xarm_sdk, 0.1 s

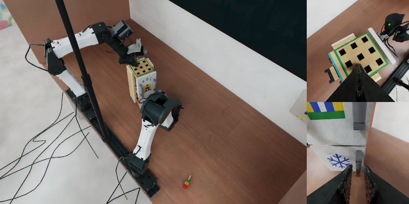R 325 -4 70, 21 94 -26, 98 -22 0, 24. L 294 118 286, 41 -39 -82, -70 -72 -1, 0. Camera -168 -549 1070, 38 44 -81, 76 -65 0
right.set_servo_cartesian([325.3, -3.6, 69.8, 179.0, -75.1, 78.5])
right.set_gripper_position(223)
left.set_servo_cartesian([293.7, 117.6, 286.4, -179.6, -34.5, -44.4])
left.set_gripper_position(0)

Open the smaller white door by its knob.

right.set_servo_cartesian([328.0, 0.2, 66.9, 180.5, -74.8, 76.3])
right.set_gripper_position(209)
left.set_servo_cartesian([290.4, 124.0, 257.4, -181.6, -28.5, -42.6])
